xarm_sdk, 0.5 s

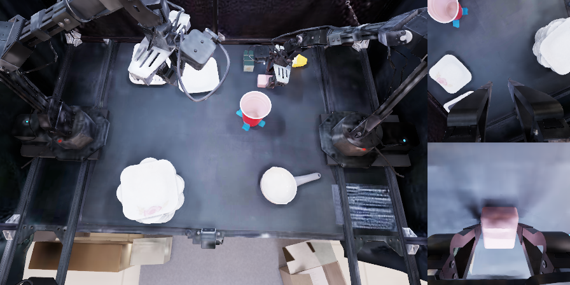R 237 -201 20, 1 34 -94, -100 5 0, 48. L 2 74 357, -4 -17 -99, -89 45 -4, 20. Camera -314 -22 805, 35 2 -94, 3 -100 -1
right.set_servo_cartesian([236.7, -201.0, 19.6, 179.8, 20.0, -92.7])
right.set_gripper_position(666)
left.set_servo_cartesian([1.8, 74.2, 356.7, -177.6, -9.5, -117.3])
left.set_gripper_position(281)

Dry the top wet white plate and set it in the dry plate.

right.set_servo_cartesian([237.2, -200.7, 22.5, 179.7, 20.0, -92.7])
right.set_gripper_position(0)
left.set_servo_cartesian([1.6, 74.4, 356.7, -177.6, -9.4, -117.3])
left.set_gripper_position(269)
